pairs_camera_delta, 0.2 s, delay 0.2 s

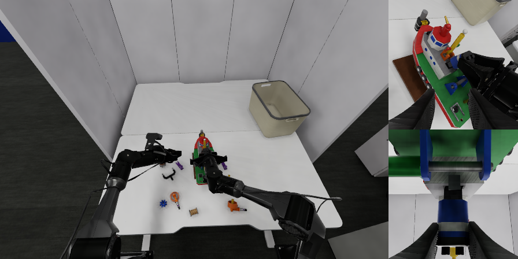R 57 112 831, -8 -33 94, -100 8 -6, 30. L -78 100 741, 69 -2 72, 72 2 -69, 34. Camera 929, -3 -65 -76

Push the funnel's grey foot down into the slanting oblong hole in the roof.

R: position x=+0 y=+4 z=+4 rotation rx=-0.5 ry=+0.8 rz=-0.5 grip=-30 | L: grip=+1
